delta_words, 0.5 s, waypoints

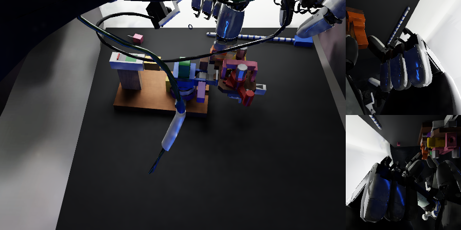R 196 320 398, -78 39 -48, 47 -13 -87, 22, tips 40 96 67, 43 48 72, 23 74 4, 38 72 -10, 49 71 -26. L 81 354 400, 39 87 -29, 21 22 95, 13, tips 35 -92 72, 34 -51 73, 17 -76 7, 31 -76 -4, 42 -80 -24. Camera 463, -2 83 56, 100 3 0

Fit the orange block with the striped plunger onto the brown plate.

R right 0 tipaway 0 open 4t500500500i500501500m500500500 L right 8 down 4 near 2 tipright 6 close 13t500500500
